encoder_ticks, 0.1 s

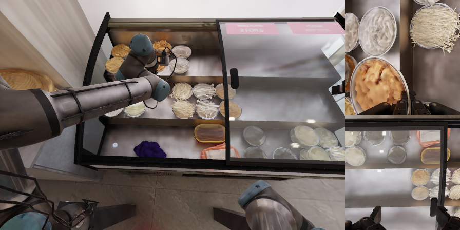R joints 44 -126 111 -94 -70 -42, 373 -467 492, 47 2 -89, 0 100 2, 88. L joints 54 -57 89 -146 -74 -122, 738 118 206, 48 -1 -88, -88 0 -48, 6. Camera 115 -20 798, 49 4 -87, 4 -100 -2
2545,614,3313,975,1254,1566,88,2659,1401,3057,387,1210,654,6

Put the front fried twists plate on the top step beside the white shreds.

2545,614,3313,975,1254,1566,88,2662,1408,3048,389,1209,657,0
